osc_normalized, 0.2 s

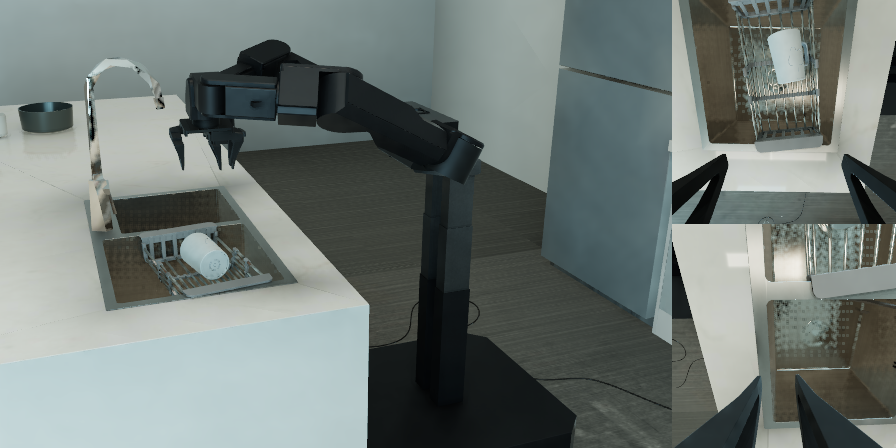R 546 -217 138, 0 7 -100, 100 0 0, 29. L 664 136 250, 1 -18 -98, -100 -1 -1, 99. Base. Camera 971 1768 706, -33 -88 -34, -94 35 0

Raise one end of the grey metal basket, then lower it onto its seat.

[0.000, 0.000, 0.000, 0.000, 0.000, 0.000, 0.41, 0.000, 0.000, 0.000, 0.000, 0.000, 0.000, -0.99, 0.048, -0.011, -0.001]
